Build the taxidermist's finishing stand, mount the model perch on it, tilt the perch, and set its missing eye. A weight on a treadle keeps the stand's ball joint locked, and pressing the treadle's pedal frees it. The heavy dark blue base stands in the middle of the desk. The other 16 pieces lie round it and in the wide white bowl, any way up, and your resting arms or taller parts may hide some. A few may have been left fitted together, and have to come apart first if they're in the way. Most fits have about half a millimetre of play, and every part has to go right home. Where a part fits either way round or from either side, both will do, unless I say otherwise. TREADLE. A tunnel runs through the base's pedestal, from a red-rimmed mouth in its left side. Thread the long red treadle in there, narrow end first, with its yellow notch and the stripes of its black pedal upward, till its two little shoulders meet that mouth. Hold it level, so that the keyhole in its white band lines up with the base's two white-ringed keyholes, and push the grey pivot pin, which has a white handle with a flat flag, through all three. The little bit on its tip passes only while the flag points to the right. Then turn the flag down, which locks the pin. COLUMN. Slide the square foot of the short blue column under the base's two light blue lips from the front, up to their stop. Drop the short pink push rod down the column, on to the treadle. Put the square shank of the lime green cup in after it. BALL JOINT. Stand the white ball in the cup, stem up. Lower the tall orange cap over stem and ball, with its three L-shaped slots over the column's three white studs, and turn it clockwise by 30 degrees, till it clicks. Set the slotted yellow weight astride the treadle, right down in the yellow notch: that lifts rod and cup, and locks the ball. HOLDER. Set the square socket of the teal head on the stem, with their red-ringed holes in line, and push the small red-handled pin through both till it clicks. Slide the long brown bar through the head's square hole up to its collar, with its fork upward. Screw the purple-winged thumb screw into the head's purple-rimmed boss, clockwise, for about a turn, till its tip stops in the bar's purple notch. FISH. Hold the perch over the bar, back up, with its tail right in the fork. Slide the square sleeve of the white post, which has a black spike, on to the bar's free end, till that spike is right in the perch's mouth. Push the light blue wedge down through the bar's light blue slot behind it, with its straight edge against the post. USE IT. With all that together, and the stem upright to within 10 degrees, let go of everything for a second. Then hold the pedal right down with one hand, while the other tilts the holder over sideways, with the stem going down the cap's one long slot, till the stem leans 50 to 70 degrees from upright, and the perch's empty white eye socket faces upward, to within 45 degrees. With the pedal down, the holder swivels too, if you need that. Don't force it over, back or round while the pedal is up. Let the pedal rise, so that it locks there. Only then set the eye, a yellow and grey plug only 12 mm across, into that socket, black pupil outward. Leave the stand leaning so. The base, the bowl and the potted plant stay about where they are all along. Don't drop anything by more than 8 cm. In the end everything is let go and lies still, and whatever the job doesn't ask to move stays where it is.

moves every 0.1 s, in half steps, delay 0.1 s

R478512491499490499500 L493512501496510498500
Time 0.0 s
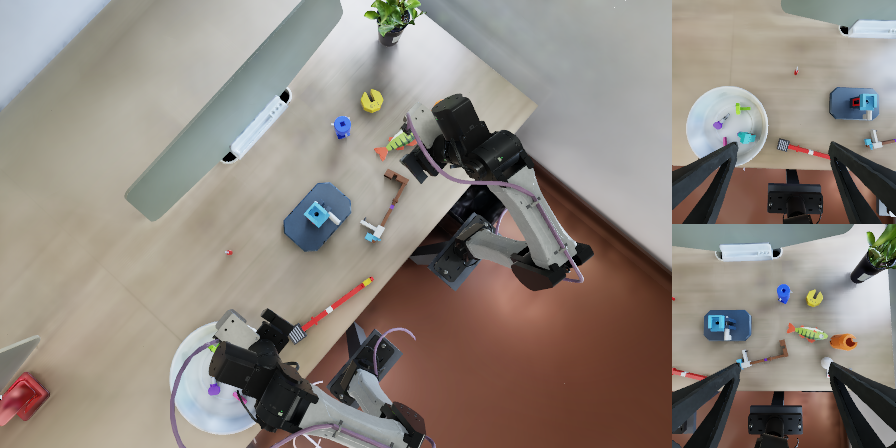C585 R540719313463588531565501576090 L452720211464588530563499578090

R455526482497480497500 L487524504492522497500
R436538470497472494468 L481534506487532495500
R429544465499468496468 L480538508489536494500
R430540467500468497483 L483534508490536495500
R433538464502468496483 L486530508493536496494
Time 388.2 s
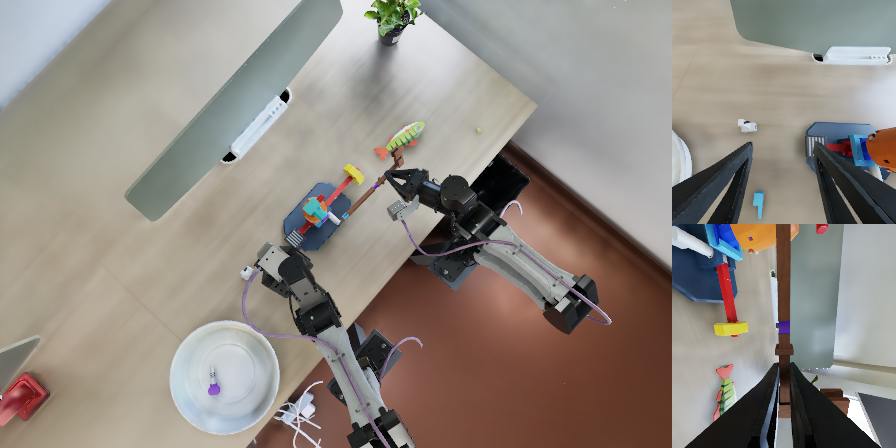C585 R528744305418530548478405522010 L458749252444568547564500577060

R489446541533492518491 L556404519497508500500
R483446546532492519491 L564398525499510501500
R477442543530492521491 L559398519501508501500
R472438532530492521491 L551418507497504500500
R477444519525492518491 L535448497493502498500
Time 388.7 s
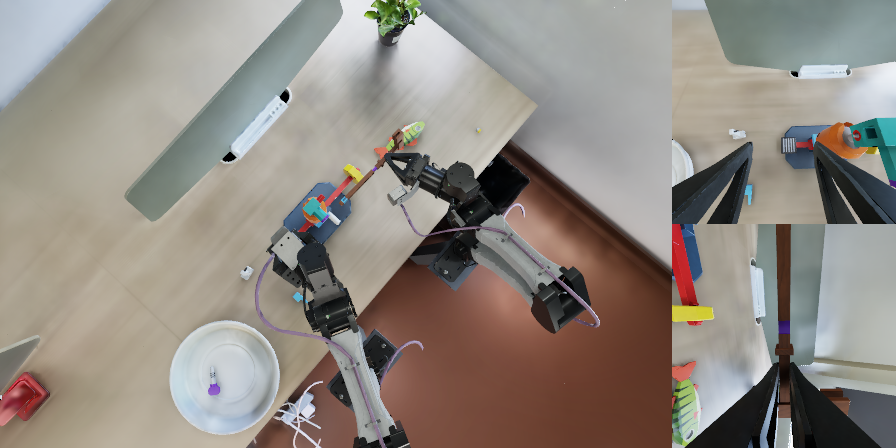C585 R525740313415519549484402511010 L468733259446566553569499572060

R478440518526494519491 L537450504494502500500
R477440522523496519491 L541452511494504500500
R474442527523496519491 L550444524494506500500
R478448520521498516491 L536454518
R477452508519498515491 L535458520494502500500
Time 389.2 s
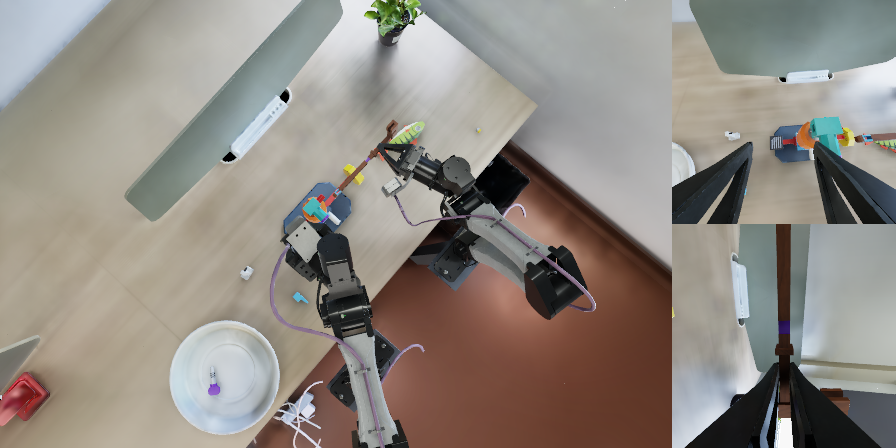C585 R521735318413508549491400501010 L476721264449565556573499568060

R475458499516498515491 L539462521493502501500
R470466498515498513491 L548456531496504501500
R476474501511500512491 L539464524
R483476499508504509491 L529470514496502501500
R487476498507504507491 L527476508494500503500
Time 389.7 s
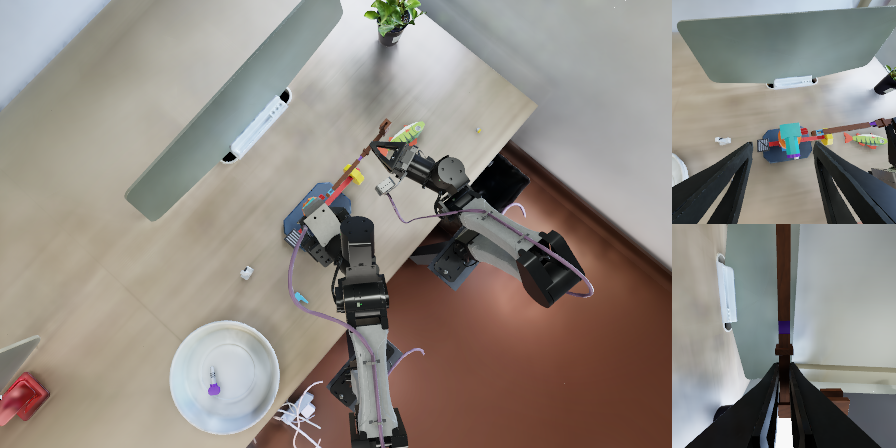C585 R516732318411500546497400493010 L485713271451564559576499565060

R489482497505504506491 L528476509
R492484500503504506491 L527480508496502501500
R493488501501504504491 L518484505
R493492501 L513486502
R493492501 L513486502
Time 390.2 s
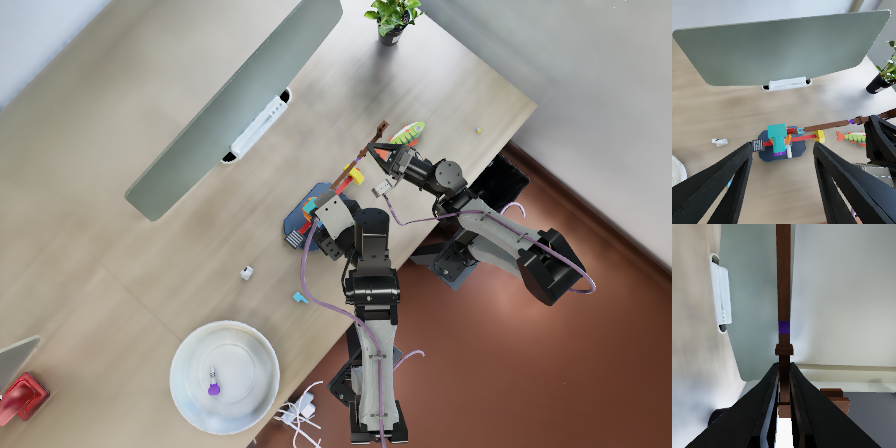C585 R515731316411498546498400492010 L490709274452564560577499563060

R493492501 L513488502496500501500
R493492501 L514490500
R493492501 L513488502
R494492503 L511490500
R494492503 L506494497
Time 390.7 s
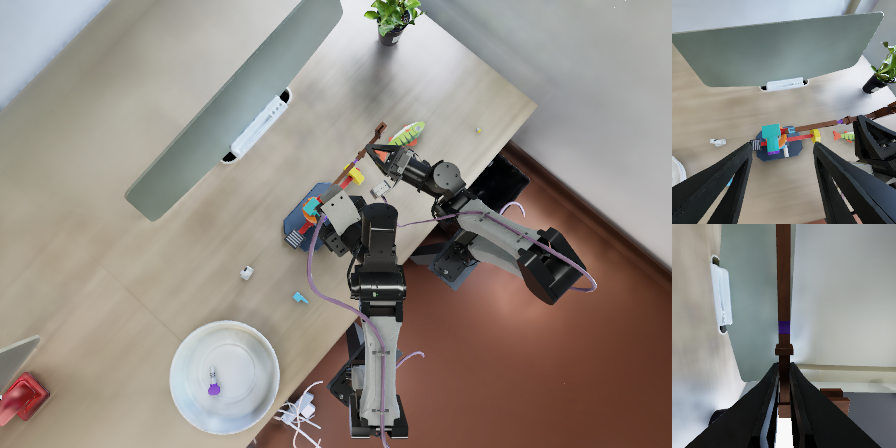C585 R514731316412498547498400492010 L493707276452564560578499563060

R497492503 L502498493
R497490503 L500498494
R497490503 L500496494
R497490503 L500496494
R497492503 L500496497
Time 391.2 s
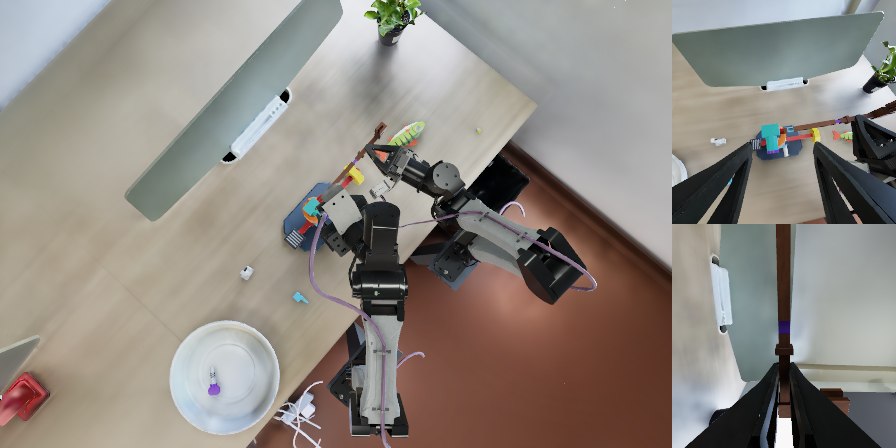C585 R513731316412498547498400492010 L493707276452564559578500563060

R498492504
R500496503
hold
hold
hold
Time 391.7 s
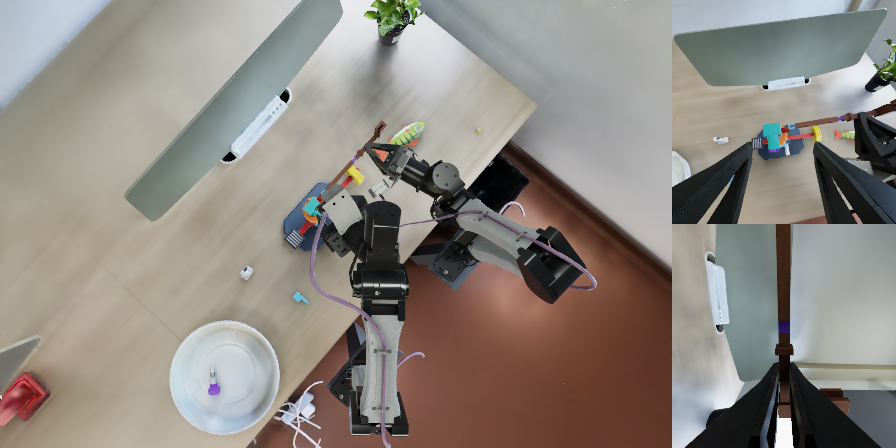C585 R513730316412497548499400491010 L493707276451565558577501563060

hold
R499502496
R496502493500502500491
R495502489
R496504490
R500504494
R503504497
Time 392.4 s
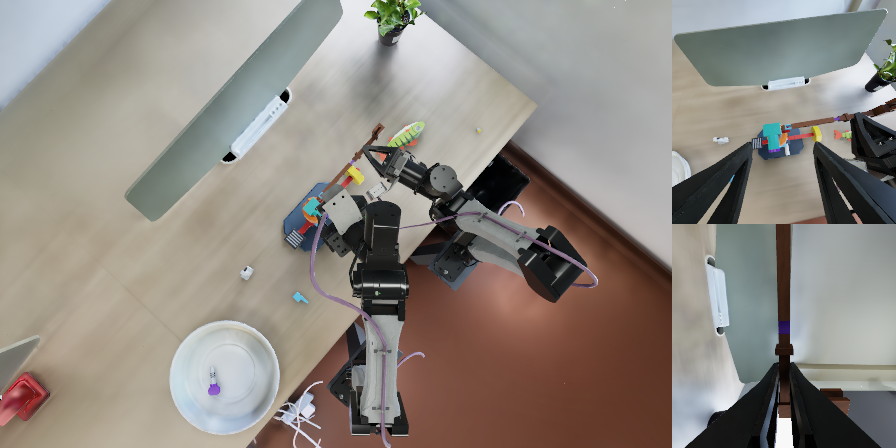C585 R512730315412496548500400492010 L493707276451565558577501563060

R506504497
R504504496
R504504496
R504504496
R503506497
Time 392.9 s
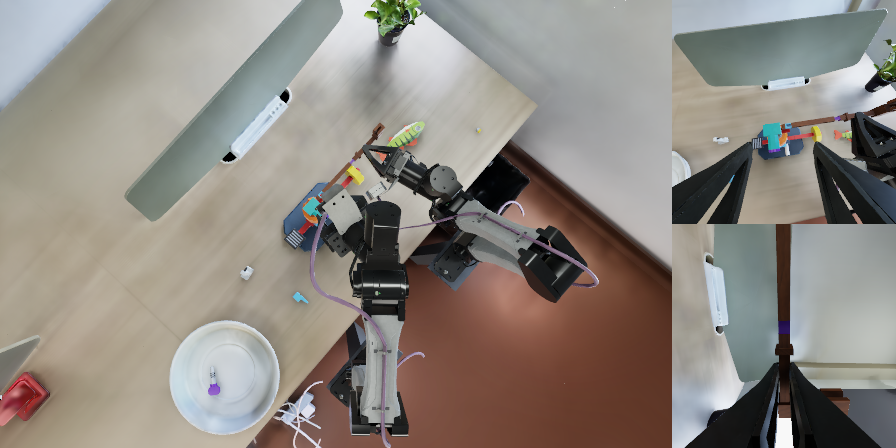C585 R512729315413496549500400491010 L493707276451565558577501563060

R503508497
R500510497
R501508499
R501504499
hold
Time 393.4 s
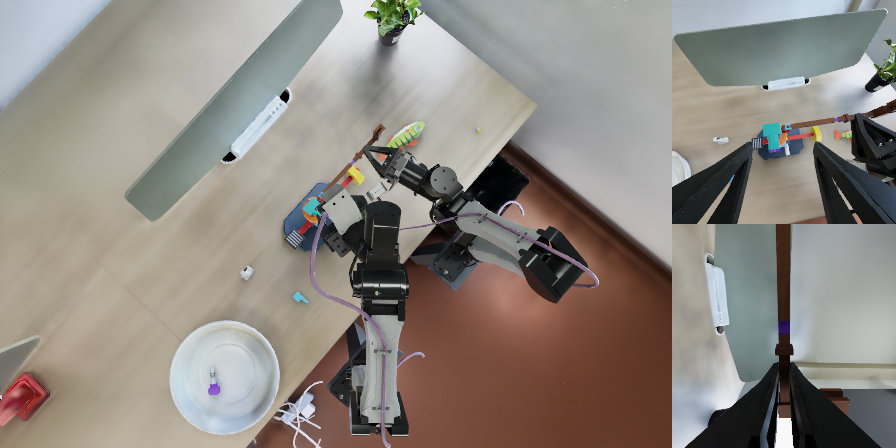C585 R512730314413496549500400492010 L493707276451565558577501563060

hold
hold
R499504501
R499506501
R499504501
R499504501
hold
hold
R499504501
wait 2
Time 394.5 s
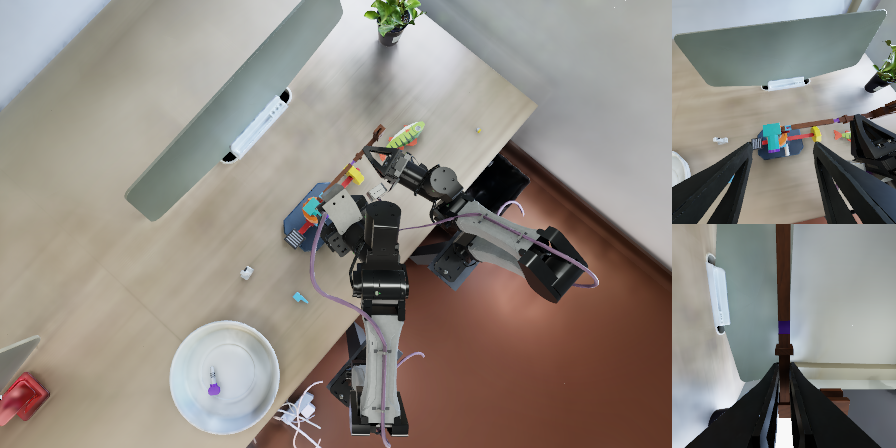C585 R512730314413497549499400492010 L493706276451565559577501563060

hold
hold
R496500496
R493500493
R493502493
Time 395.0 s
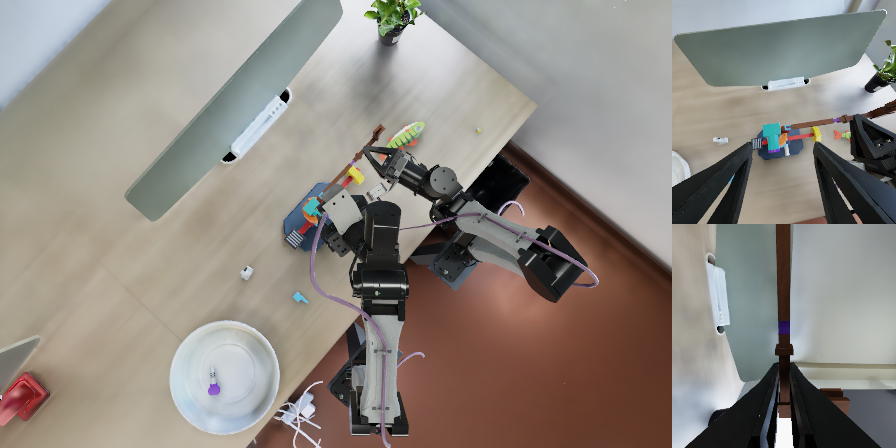C585 R512730314412496548499400491010 L493706276451565559577501563060

R497502497
hold
hold
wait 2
R497496497501500499507
R496492493503500497500
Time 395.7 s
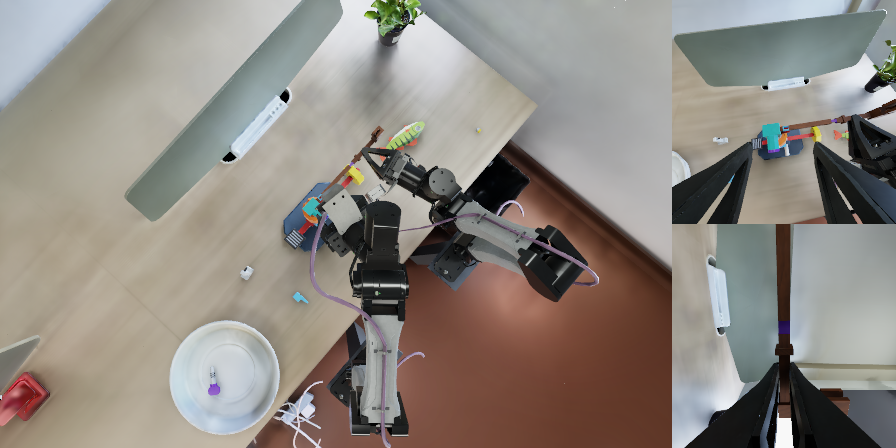C585 R511730314413496548499400491010 L493706276451565559577501563060

R493492490
R491490487503500497500
R490492490
R489494488
R489494488
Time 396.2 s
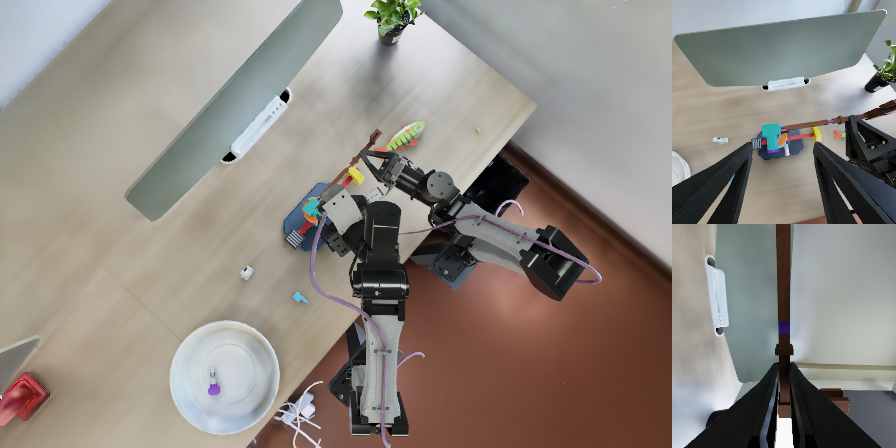C585 R510730312413496549499401490010 L493706276451565559577501563060

R486496485500496497500
R489494488
R488496490
R486496485
R484496485
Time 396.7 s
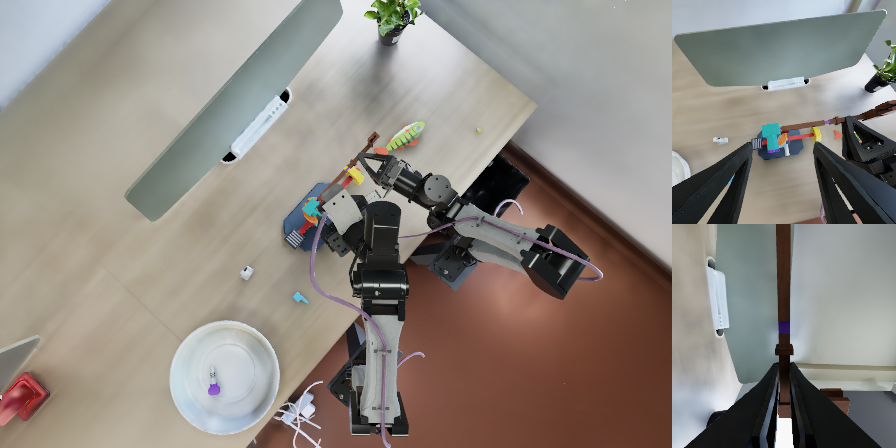C585 R509730310413496549499401489010 L493706276451565559577501563060

R482496484
R482498484
R482498484
R479498484
R478498482500494497500
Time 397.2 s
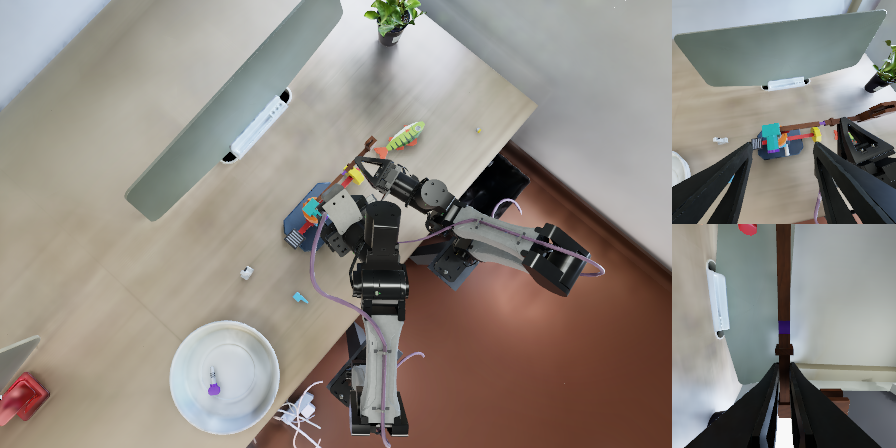C585 R507730308413496550498401489010 L493706276451565559577501563060

R479498484500494497500
R479496484500494497500
R478496482500494497500
R478496482500494497500
R477498481500494497500
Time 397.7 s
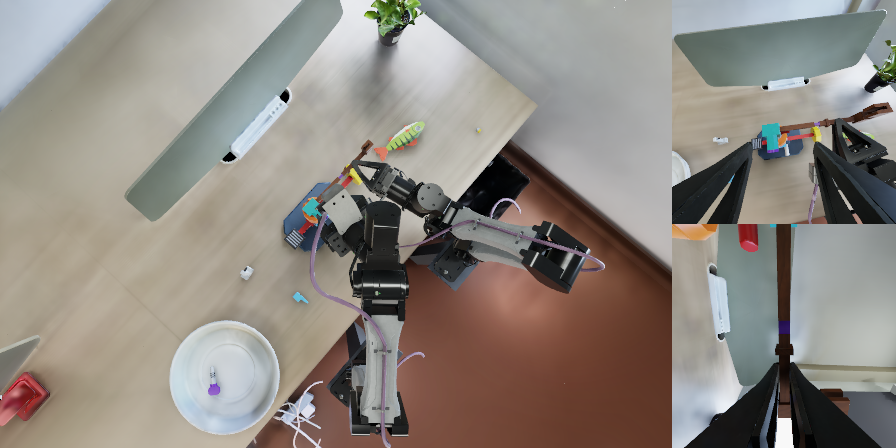C585 R505730306413496550498401490010 L493706276451565559577501563060

R478498482
R478498482501494499500
R478498482501494499500
R479496481500494497500
R481496482
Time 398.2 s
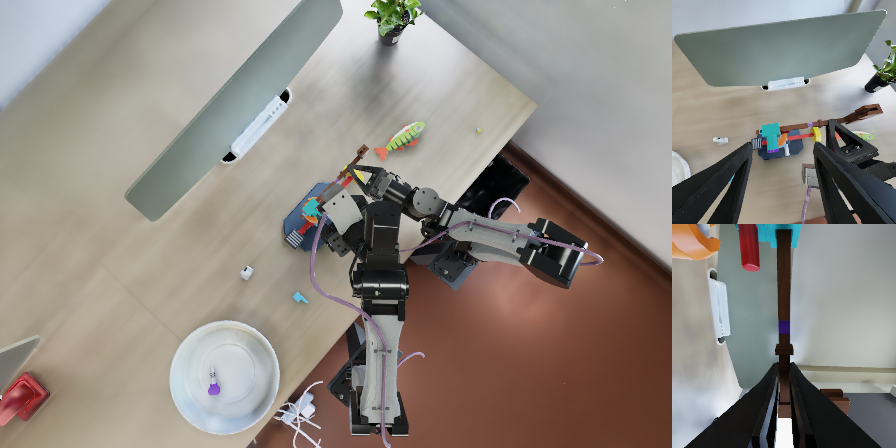C585 R503731304413496550499401489010 L493706276451565559577501563060

R478498482500494497500
R475498479500494497500
R475498479500492497500
R477498481500494497500
R478498482
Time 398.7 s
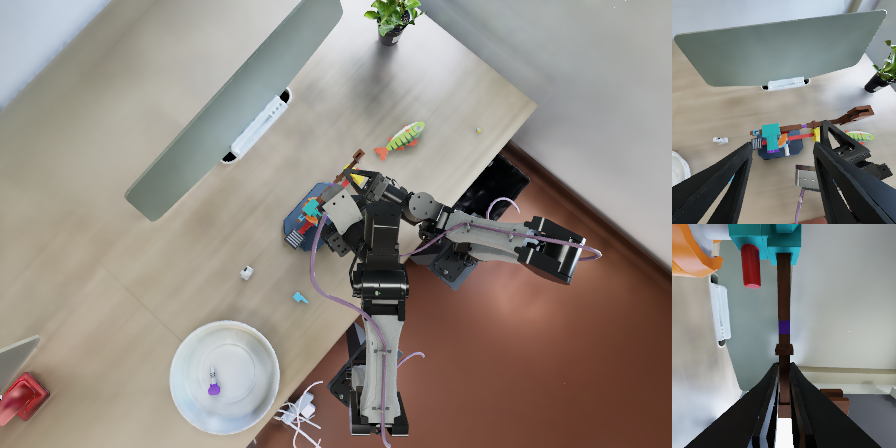C585 R501731301413496550498401489010 L493706276451565559577501563060

R478498482500494497500
R481496485500494497500
R485496490500494497500
R486496491500494497500
R488496493500494497500
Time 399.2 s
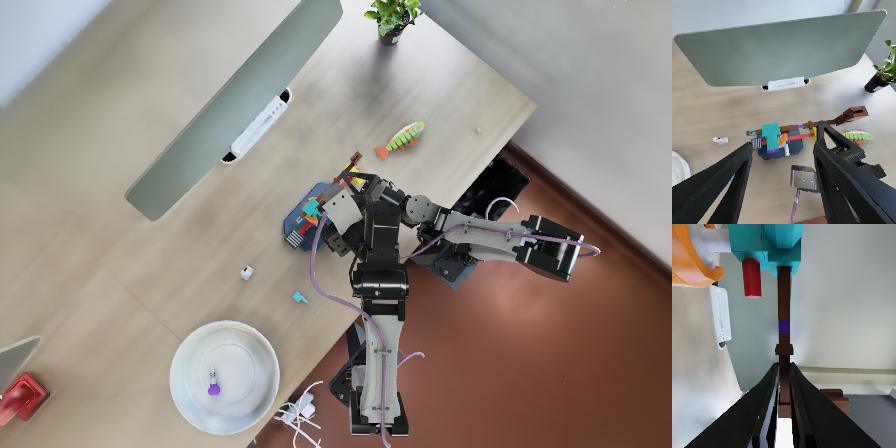C585 R500731300413496550498401489010 L493706276451565559577501563060

R488496493500494497500
R486496491500494497500
R489496491
R493498496
R497498497
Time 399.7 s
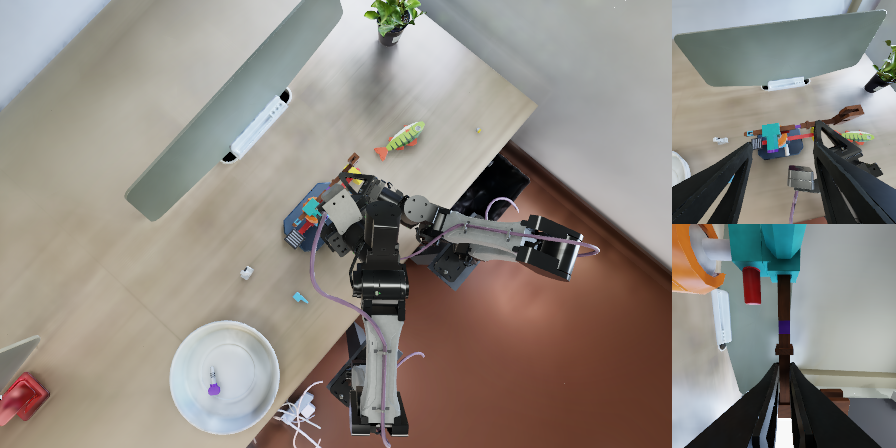C585 R498731299412497548497401489010 L493706276451565559577501563060

hold
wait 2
R496500496
R492502491
R491504487496498501500
R491504487
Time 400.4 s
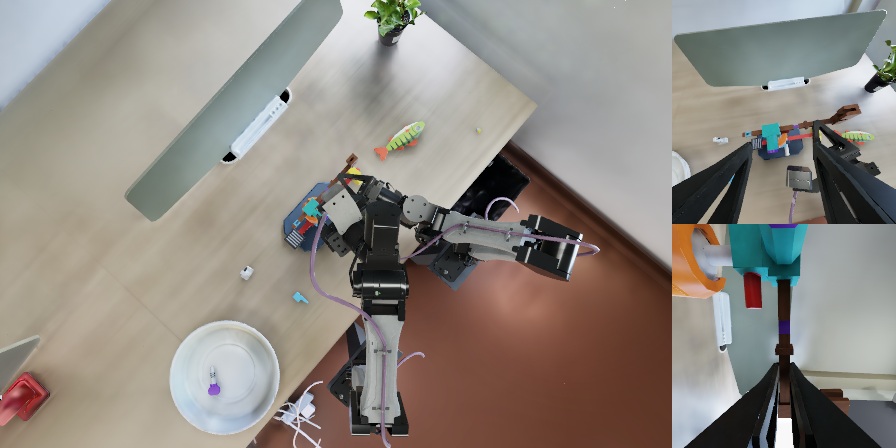C585 R497731298412498547497401490010 L493706276451565559577501563060

R492504488
R489504488
R490504490
R492504488
R492504488
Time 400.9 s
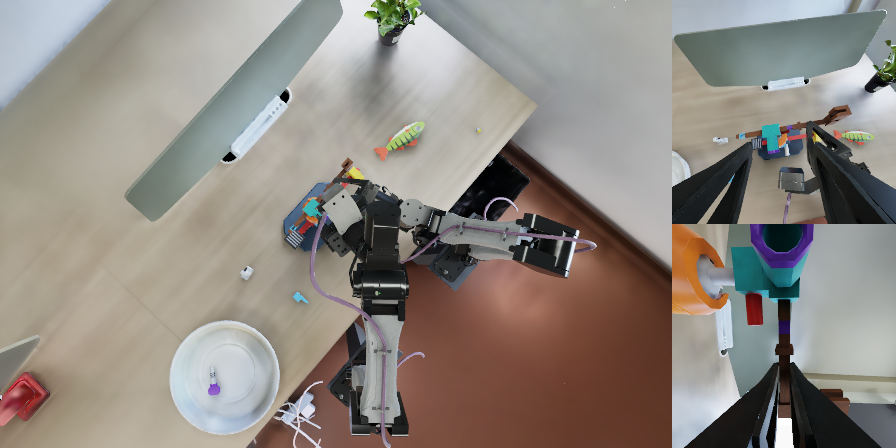C585 R495731296411498546497401490010 L493706276451565559577501563060

R492502488
R490502490
R492502488
R493502490
R492502488
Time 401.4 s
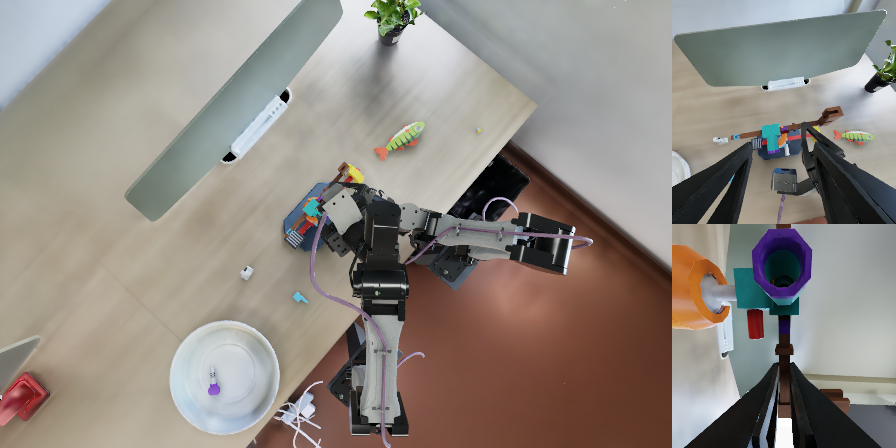C585 R493732294411498546497401490010 L493706276451565559577501563060

R490502490
R490502490
R493502490
R492502488
R493502490
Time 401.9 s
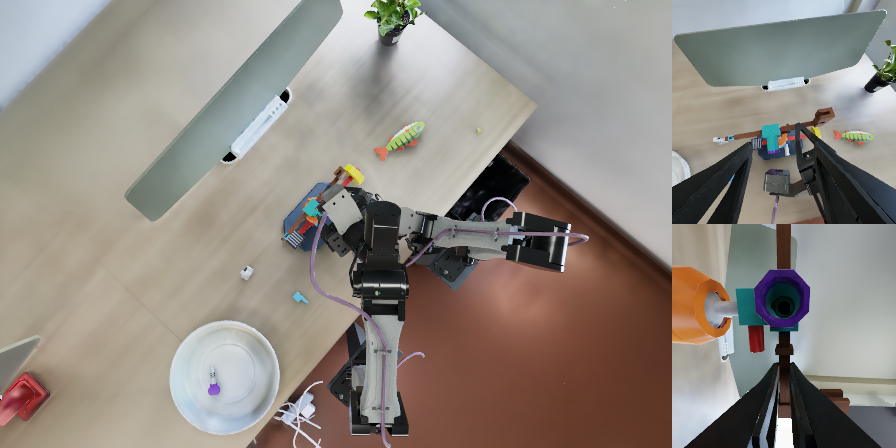C585 R491732291411498546497401490010 L493706276451565559577501563060

R492502491
R490502490
R493502490
R495502491
R497502494
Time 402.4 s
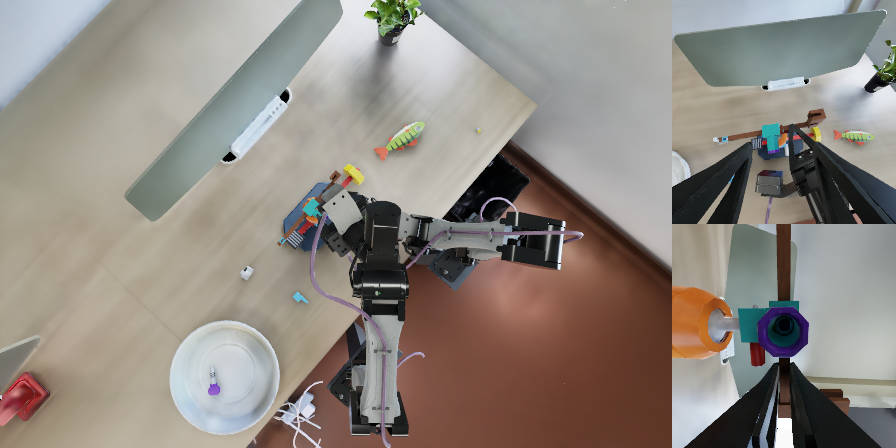C585 R489732289411499546497401490010 L493706276451565559577501563060

R496502496
R496502496
R497502494
R497502494
R497502494
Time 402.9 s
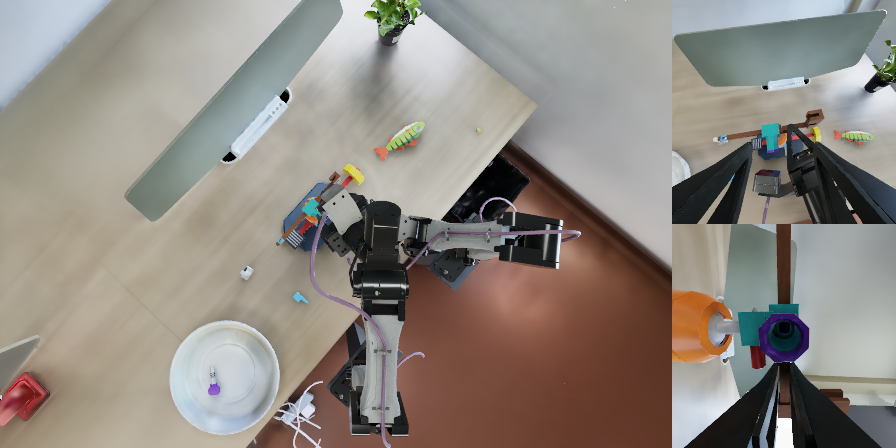C585 R488732289412498547497401490010 L493706276451565559577501563060

R497502494
R497502494
R497500494
R499502496
hold
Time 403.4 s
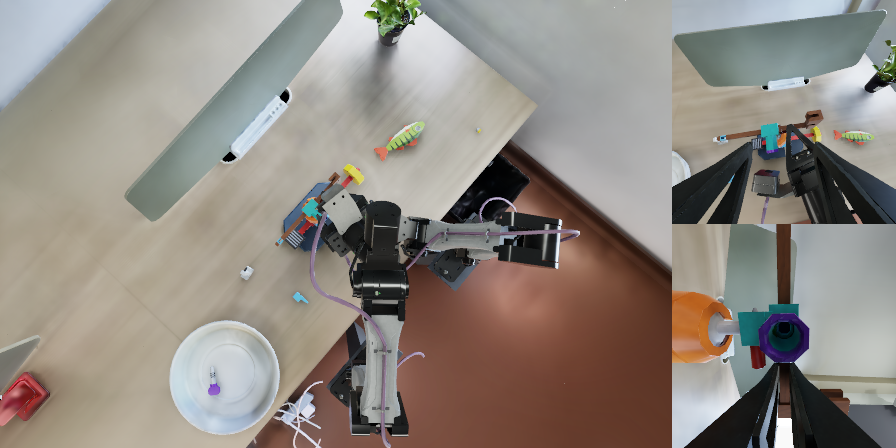C585 R488732288412498548497400490010 L493706276451565559577501563060

hold
hold
hold
R500500497499500501509
hold
hold
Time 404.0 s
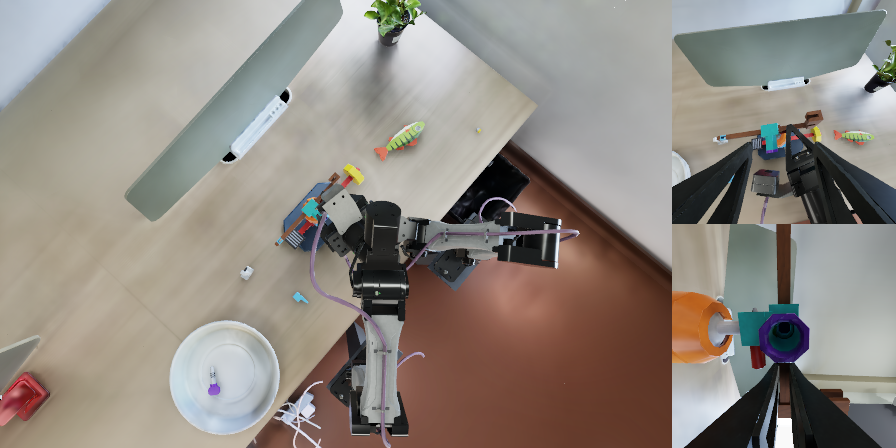C585 R488732288412498548497400491010 L493706276451565559577501563060

hold
hold
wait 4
R499500499500498500514
R499500499500498500510
R503500506
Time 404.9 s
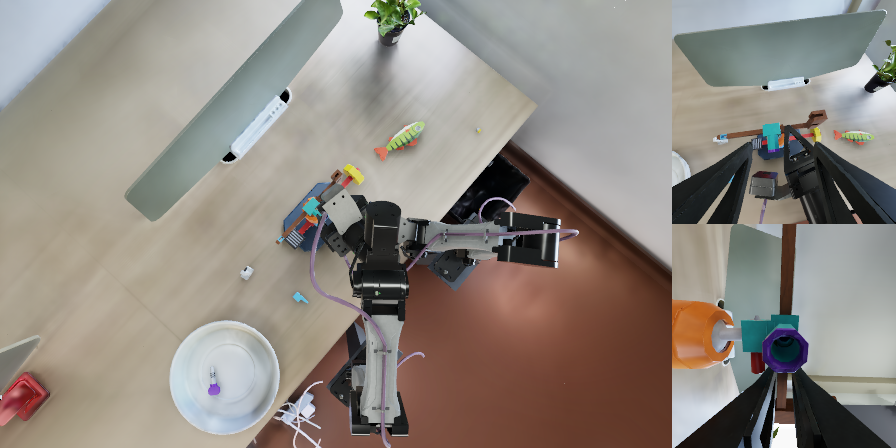C585 R487732286411498545498400491021 L493706276451565559577501563060

R507500516500506500500
R506500519501508499500
R507500516501508499500
R507500513501506499500
R505500511
R505500511
R504500507
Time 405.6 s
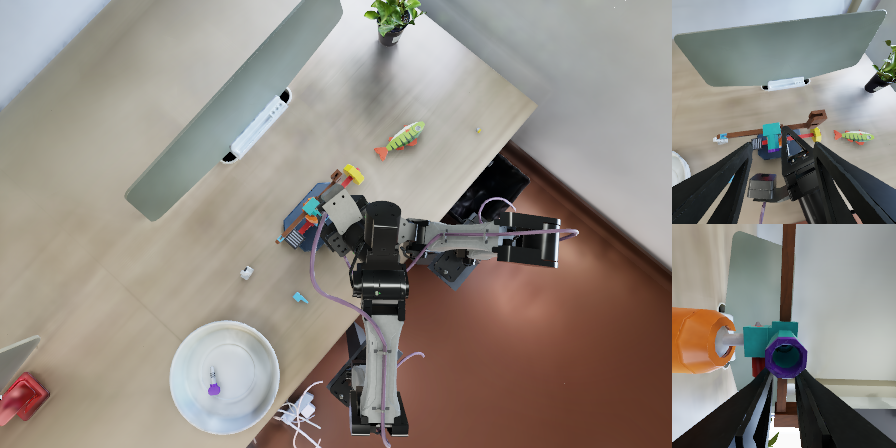C585 R487732286411498545498400491021 L493706276451565559577501563060

R504500504
hold
hold
hold
R519502491 L481510482496504498500
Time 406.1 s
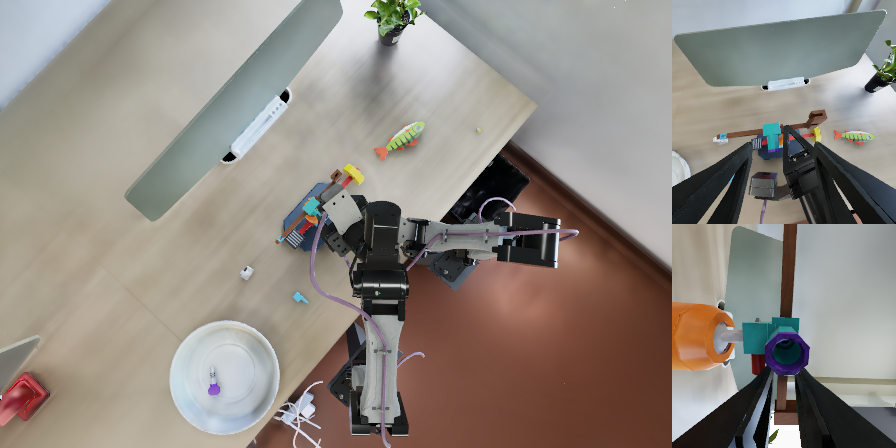C585 R488732287411498546498400491021 L493706276451565559577501563060

R536504483 L462518465492506497500
R553508475 L448528444486508494500
R558510471500496497500 L441528432485510492500
R556514467500494497500 L450524429486514491500
R546516482503488492500 L459532429485518492500
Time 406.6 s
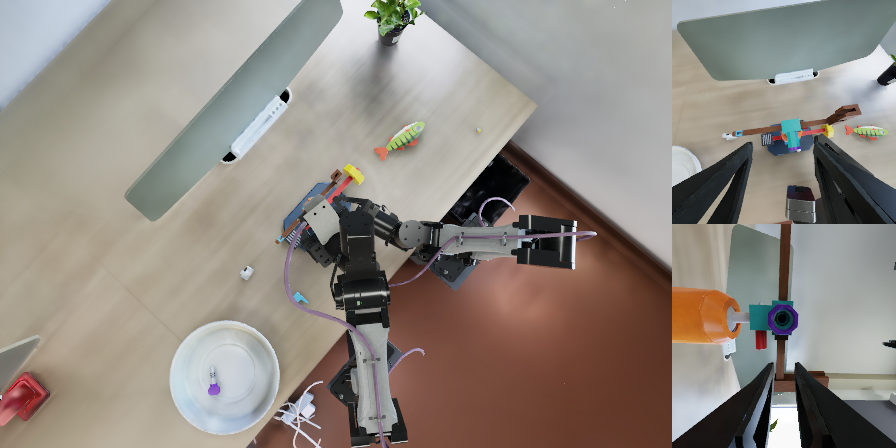C585 R497732285412496547499400490021 L484710269454570555578502563060

R536520494506482486500 L461538429483520491500
R527522502506476480500 L461544429482520492500
R514526498505478482500 L478532450488518493500
R510534485503470480500 L481532447488518493500
R512542478504466477500 L479534443488520493500
